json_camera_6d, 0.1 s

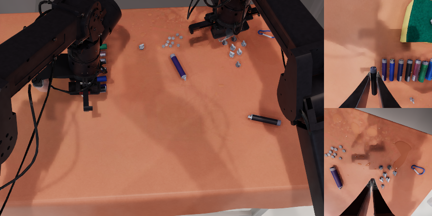R 135 -156 942, -3 35 94, 95 -28 13, 3. L -160 -39 898, -14 45 88, -11 -89 44, 12. Camera 850, 0 -42 -91
{"right": {"position": [0.135, -0.156, 0.942], "rotation": [-0.306, -0.896, 0.323, 0.952, -0.278, 0.130], "gripper": 0.003}, "left": {"position": [-0.160, -0.039, 0.898], "rotation": [-0.983, 0.035, -0.177, -0.111, -0.892, 0.437], "gripper": 0.012}}

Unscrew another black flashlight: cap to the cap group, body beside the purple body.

{"right": {"position": [0.138, -0.152, 0.945], "rotation": [-0.304, -0.891, 0.337, 0.953, -0.278, 0.123], "gripper": 0.000}, "left": {"position": [-0.162, -0.040, 0.899], "rotation": [-0.980, 0.041, -0.192, -0.121, -0.896, 0.427], "gripper": 0.000}}
